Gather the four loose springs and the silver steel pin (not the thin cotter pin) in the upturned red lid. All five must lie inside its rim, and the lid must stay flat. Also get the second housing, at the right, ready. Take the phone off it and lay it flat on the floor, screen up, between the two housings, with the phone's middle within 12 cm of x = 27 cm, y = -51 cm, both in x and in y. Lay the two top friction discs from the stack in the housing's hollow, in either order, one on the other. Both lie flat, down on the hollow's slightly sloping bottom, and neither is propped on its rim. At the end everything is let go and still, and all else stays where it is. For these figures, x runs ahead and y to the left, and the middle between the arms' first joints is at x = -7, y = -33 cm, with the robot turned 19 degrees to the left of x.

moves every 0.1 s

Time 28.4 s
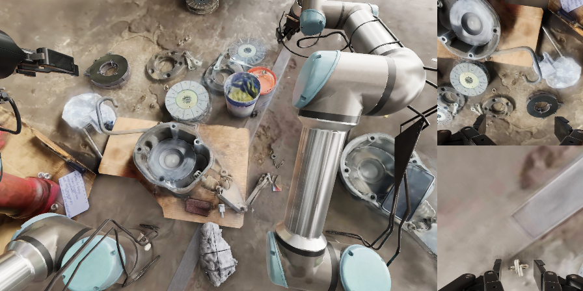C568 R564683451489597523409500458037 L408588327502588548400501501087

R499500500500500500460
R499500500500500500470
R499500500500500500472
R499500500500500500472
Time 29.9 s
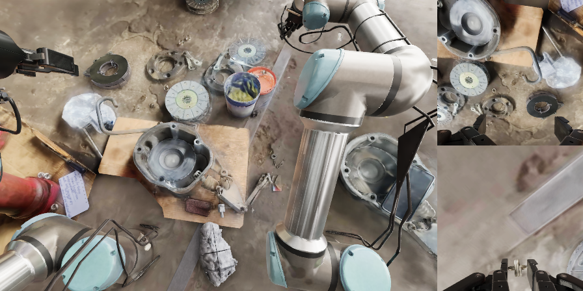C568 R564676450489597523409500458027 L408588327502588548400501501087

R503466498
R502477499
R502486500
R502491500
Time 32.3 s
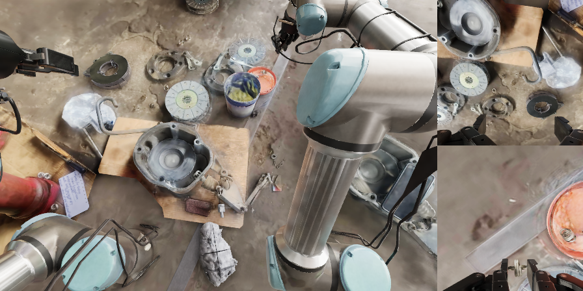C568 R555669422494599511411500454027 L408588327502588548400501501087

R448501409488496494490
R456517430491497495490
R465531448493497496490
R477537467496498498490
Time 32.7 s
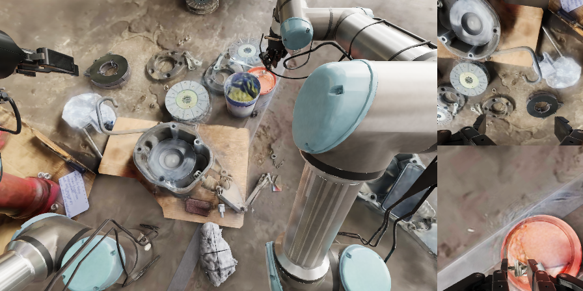C568 R542672400499600502413500451027 L408588327502588548400501501087

R487538481498499499490
R493530490
R496524495
R498517498
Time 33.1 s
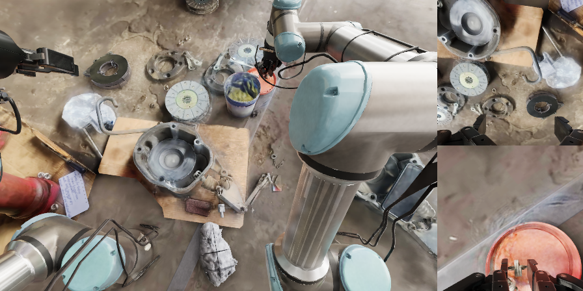C568 R540679397500600501413500450027 L408588327502588548400501501087

R499511499
R499507499499500500514
R499505499499500500511
R499504499499500500511
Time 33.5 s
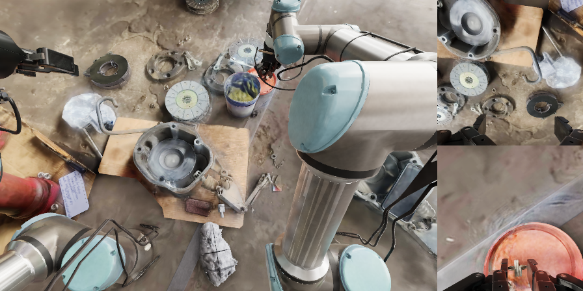C568 R540681397500600500413500450027 L408588327502588548400501501087

R499503500499500500511
R499502500499500500511
hold
hold
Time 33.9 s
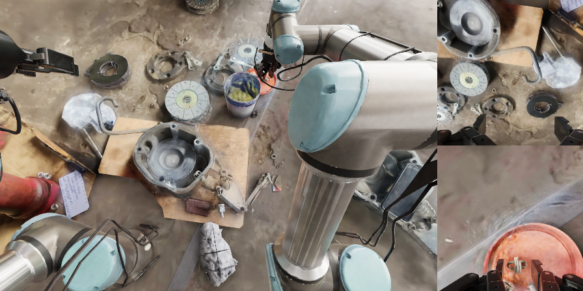C568 R540681397500600500413499450038 L408588327502588548400501501087

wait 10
R500493500
R500486500
R504472495501501499540
R508459491501502499540
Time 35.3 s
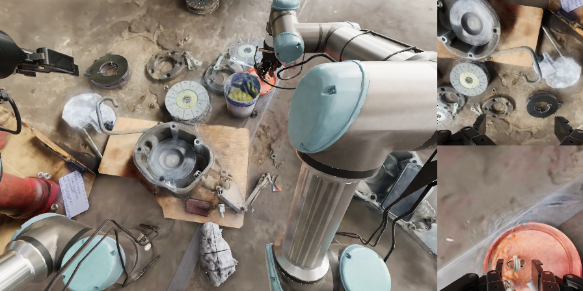C568 R540680396500600499413499450039 L408588327502588548400501501087

R522459474502507499540
R535464458502512499540
R548471439503517499539
R558476427503521499525
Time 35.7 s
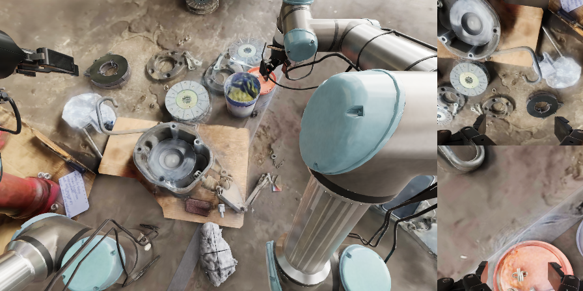C568 R547670388500600501409501458077 L408588327502588548400501501087

R564479419504523498511
R567481414504524498508
R569481412504525498500
R569482411504525498500
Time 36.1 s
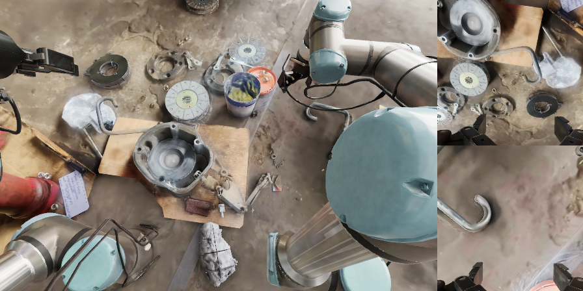C568 R563665368502600504403503477087 L408588327502588548400501501087

R569482410504525498500
R569482410504525498500
R569482410504525498500
R569483410504525498500
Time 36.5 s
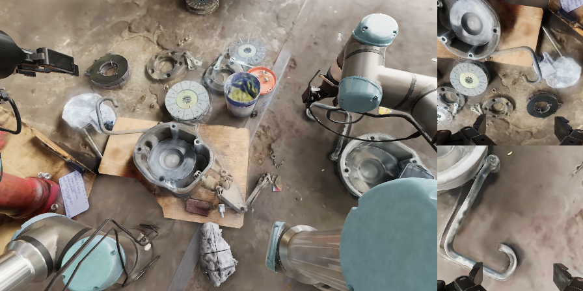C568 R578661349504600506400505495087 L408588327502588548400501501087

R569483410504526498500
R568483410504526498500
R568483410504525498500
R568483410504525498500
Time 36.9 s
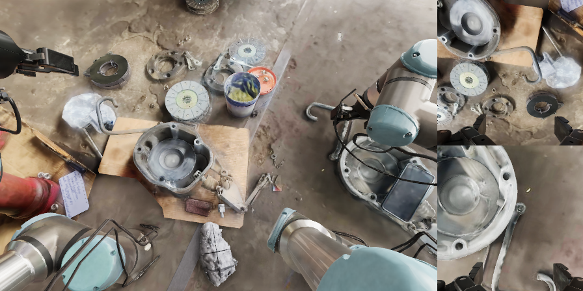C568 R597655325508599509402506519087 L408588327502588548400501501087

R567483410504525498500
R567483410504525498500
R567483410504525498500
R567484410504525498500
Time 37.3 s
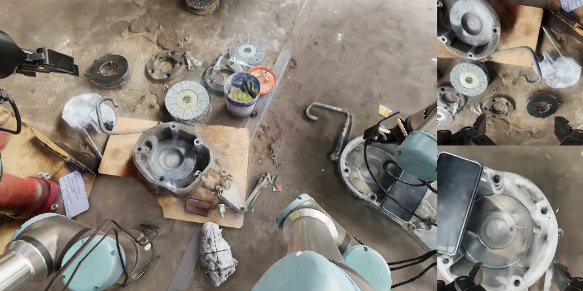C568 R615651304512599510408507540087 L408588327502588548400501501087

R563485415504524498500
R560485420504522499500
R547488435503518499500
R536491449502514499500
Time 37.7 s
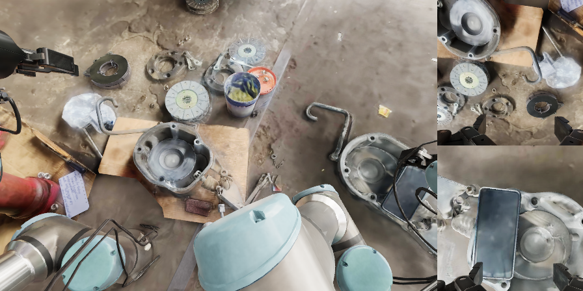C568 R629647285515598511417506556087 L408588327502588548400501501087

R523494467501509499500
R513497480501506500500
R507499489
R503500495
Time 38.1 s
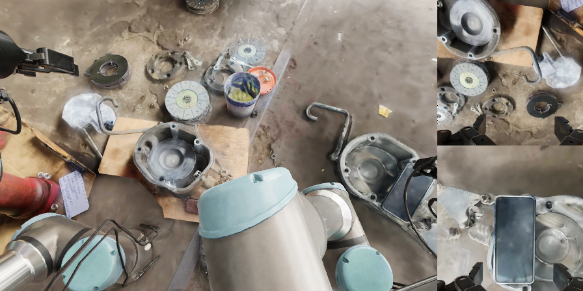C568 R634646279516598511421506561087 L408588327502588548400501501087

R501500497
hold
hold
hold
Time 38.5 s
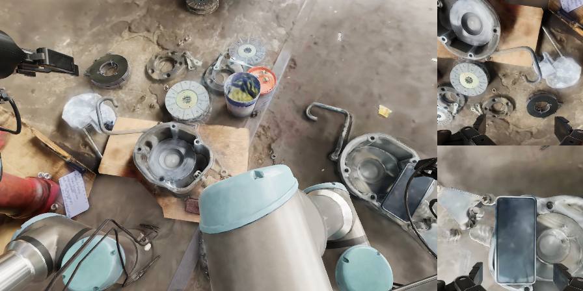C568 R634646278516598511421506562087 L408588327502588548400501501087

hold
R499508498499500499500
R498516497
R497533494498500497500
R495547492497500496500
R498552493497500497500
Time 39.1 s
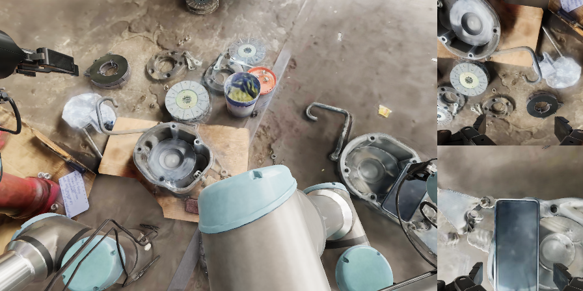C568 R633651277517598510422507562087 L408588327502588548400501501087

R500552495498500497500
R502546498
R503539500
R503529501
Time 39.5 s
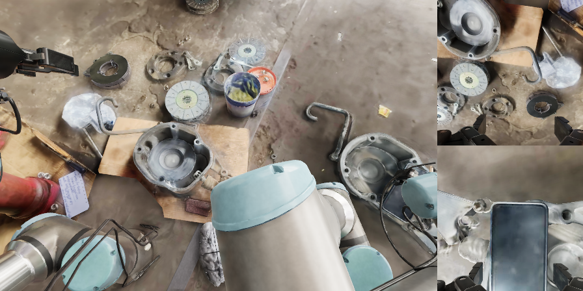C568 R634663276519598508422510562087 L408588327502588548400501501087

R502521501
R502513501
R501508500
R501505500
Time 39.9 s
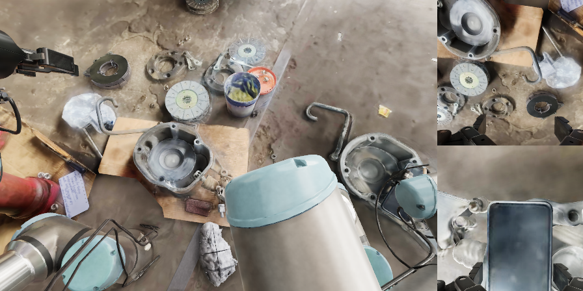C568 R634668277520598508422511562087 L408588327502588548400501501087

R500503500
R500502500499500500460
R500501500499500500460
R500501500499500500460
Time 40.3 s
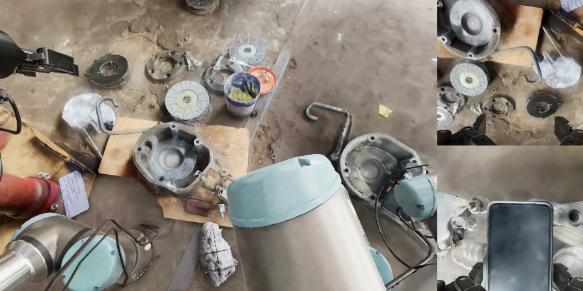C568 R634668276520598508422511561083 L408588327502588548400501501087

hold
R500500500500500500460
R500500500500500500460
R500500500500500500460
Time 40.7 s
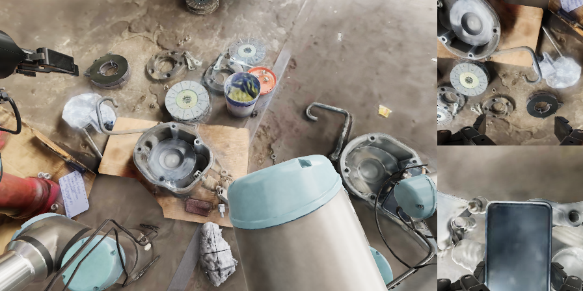C568 R634668276520598508422511561080 L408588327502588548400501501087

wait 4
R499495500
R498489499
R498478499
R498467499
R498465499
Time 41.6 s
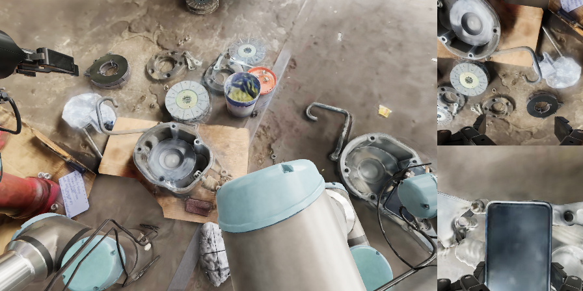C568 R633664276519598508422511561080 L408588327502588548400501501087

R499465499
R499474499
R500482500
R500490500
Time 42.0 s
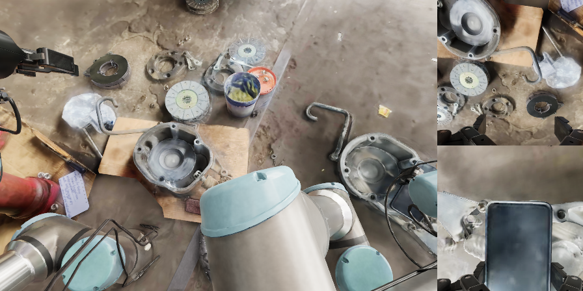C568 R633658276519598508422511561080 L408588327502588548400501501087

R500494500
R501497500
R501498500
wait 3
R493498502
R486498503500500501490
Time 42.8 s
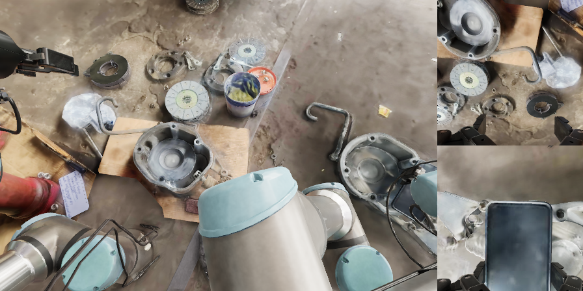C568 R633657276519598508422511561080 L408588327502588548400501501087

R464497509499500502490
R445497514499500504490
R424498521498500505490
R409499527497500506490
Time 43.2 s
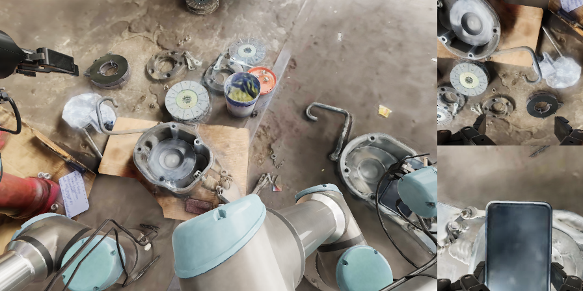C568 R621655280517598507422509561080 L408588327502588548400501501087

R400501532497500507490
R395503536497500507490
R395505540497499508490
R395508543497499508490
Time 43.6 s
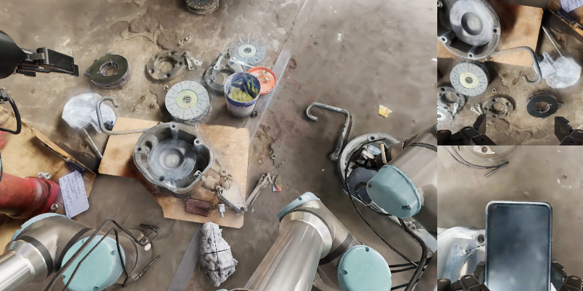C568 R600656287512599505421506561080 L408588327502588548400501501087

R399517544496499508490
R404524545496499508490
R423537539496500507490
R441549533497500506490
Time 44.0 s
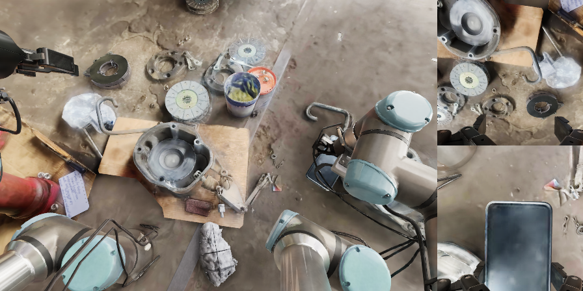C568 R575661299504600502420502560080 L408588327502588548400501501087

R460558524498500505490
R474564516498500504490
R484565509
R490563504
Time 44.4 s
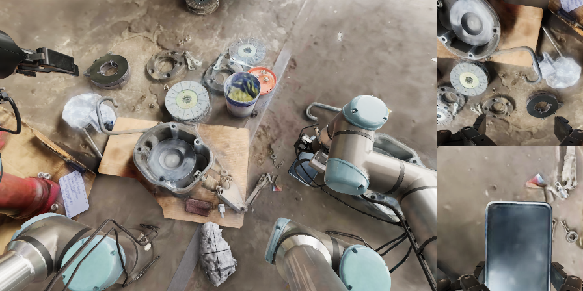C568 R567676304501600500420500560080 L408588327502588548400501501087

R494554501
R496544499
R498531499
R498521498
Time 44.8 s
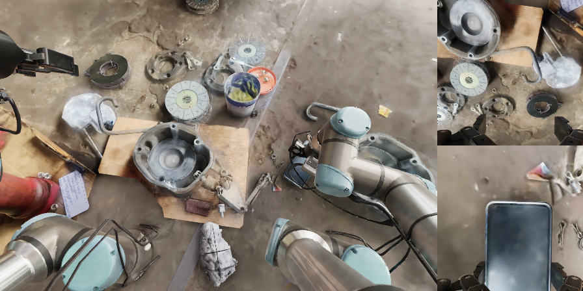C568 R566687305500600500420500560080 L408588327502588548400501501087

R499514499
R499509499
R499506499500500500514
R499503499500500500507
